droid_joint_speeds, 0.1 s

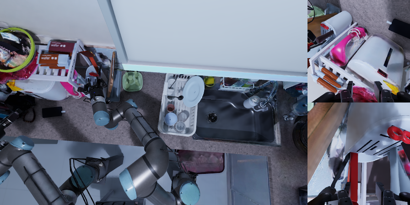R joints 135 -51 86 -193 -104 5, 564 356 483, 81 47 -35, -50 86 -1, 47. L joints 143 -113 117 -131 -129 4, 284 628 633, 78 1 -62, -37 81 -46, 41. Camera 231 -67 1472, 23 3 -97, 14 -99 0

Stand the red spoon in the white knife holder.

[0.13, -0.62, 0.51, 0.12, -0.12, 0.05, 0.46, 0.00, 0.00, 0.00, 0.00, 0.00, 0.00, 0.54]
